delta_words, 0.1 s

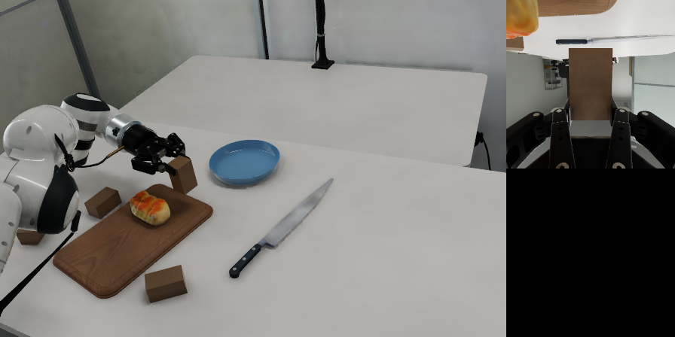R -247 595 924, 76 18 -63, 65 -3 76, 46. Camera 738, -7 56 83, 99 12 0

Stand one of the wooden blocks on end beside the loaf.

R left 31 down 41 away 13 tipnear 2 ccw 1 tipleft 1 close 40
